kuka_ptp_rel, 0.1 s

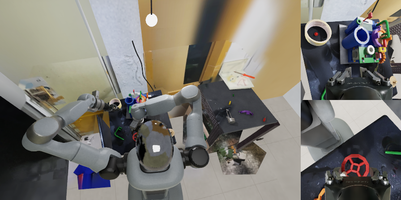R joints -147 -84 101 103 31 -23 -62, 259 105 59, -23 12 -97, 48 88 -1, 73. L joints 85 46 -25 -109 -150 41 13, 436 231 195, 22 -50 -84, -10 -87 49, 24. Camera -173 16 1247, 54 -3 -84, -8 -100 -2

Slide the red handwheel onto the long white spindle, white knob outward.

R: PTP_REL {A1 0.48, A2 1.95, A3 0.06, A4 2.04, A5 -1.43, A6 1.07, A7 1.46}
R: GRIP(56.9)
L: GRIP(25.0)
